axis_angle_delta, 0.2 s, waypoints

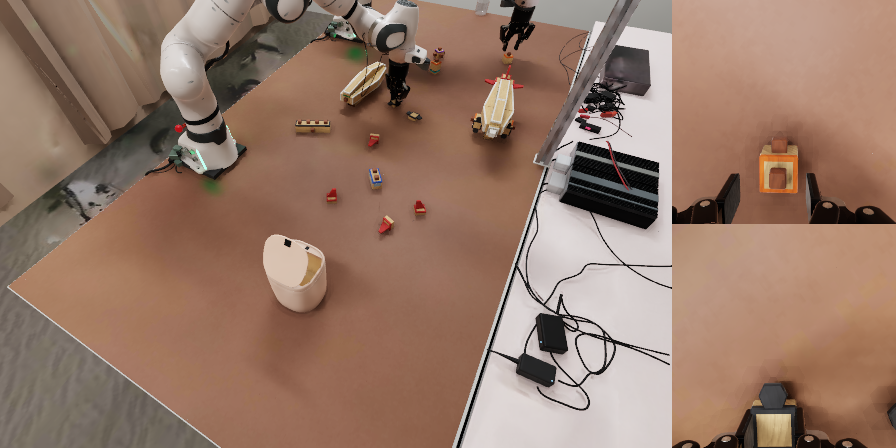R 408 55 17, 1 0 -100, 83 -56 1, 31. L 709 572 63, -1 -1 -100, 80 60 -1, 50. Camera 861 -1146 848, -33 52 -78, 87 50 -3

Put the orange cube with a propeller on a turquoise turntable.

right position: -0.1 0.0 -0.1; rotation: 0.40 0.92 0.04 0.5; gripper: 0.0
left position: 0.2 0.0 -3.0; rotation: 0.32 -0.94 -0.09 0.7; gripper: 5.0
